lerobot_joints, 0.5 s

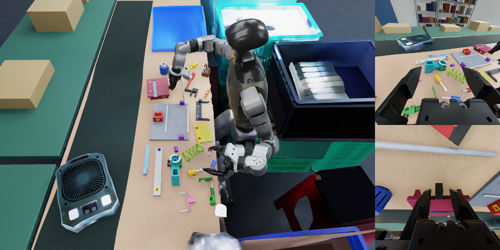R joints -50 -64 37 16 -81 -69 24, 296 -243 32, 26 4 -96, -9 100 2, 35. L joints 17 18 74 -37 -21 46 -84, 160 282 167, 89 -36 -27, -35 -93 6, 82. Camera 260 737 948, -3 -61 -79, -100 5 0
{"right_j1.pos": -49.8, "right_j2.pos": -64.3, "right_j3.pos": 37.2, "right_j4.pos": 15.7, "right_j5.pos": -81.4, "right_j6.pos": -69.1, "right_j7.pos": 23.8, "right_grip.pos": 43, "left_j1.pos": 16.7, "left_j2.pos": 17.6, "left_j3.pos": 74.4, "left_j4.pos": -37.2, "left_j5.pos": -20.6, "left_j6.pos": 45.7, "left_j7.pos": -83.8, "left_grip.pos": 100}

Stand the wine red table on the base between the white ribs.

{"right_j1.pos": -49.7, "right_j2.pos": -63.2, "right_j3.pos": 38.2, "right_j4.pos": 16.9, "right_j5.pos": -83.6, "right_j6.pos": -68.4, "right_j7.pos": 22.8, "right_grip.pos": 0, "left_j1.pos": 16.7, "left_j2.pos": 17.6, "left_j3.pos": 74.4, "left_j4.pos": -37.2, "left_j5.pos": -20.6, "left_j6.pos": 45.7, "left_j7.pos": -83.8, "left_grip.pos": 100}
